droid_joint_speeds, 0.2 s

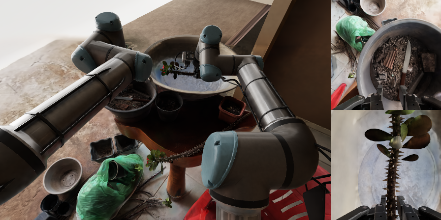R joints 94 -38 44 -122 -89 92, 915 -96 181, 41 5 -91, 91 4 42, 22. L joints 72 -63 73 -106 -87 64, 720 224 236, 14 2 -99, 98 14 14, 32. Camera 153 -3 788, 63 6 -77, 9 -100 0

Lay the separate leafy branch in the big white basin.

[0.05, 0.56, -0.60, 0.00, -0.11, 0.33, 1.00, 0.00, 0.00, 0.00, 0.00, 0.00, 0.00, 0.63]
